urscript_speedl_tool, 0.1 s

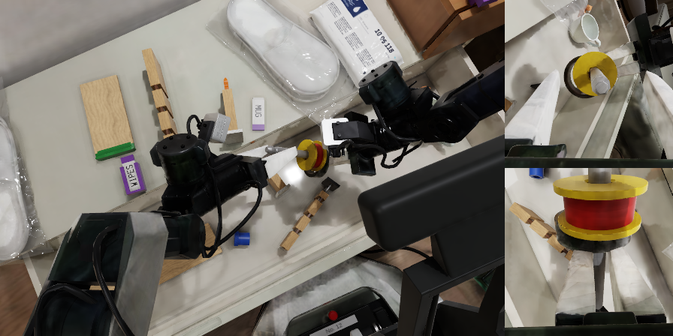R 141 719 158, -57 81 -10, -8 6 99, 14. L 39 653 150, 77 40 50, 56 -80 -23, 71. Camera 762, 0 98 19, 100 0 0

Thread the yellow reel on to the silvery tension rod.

speedl(in_tool([0.000, 0.000, 0.000, 0.00, 0.00, 0.00]), a=5) # right
rq_move(255) # right
speedl(in_tool([0.015, -0.043, -0.119, 0.18, 0.05, -0.17]), a=5) # left
rq_move(75) # left
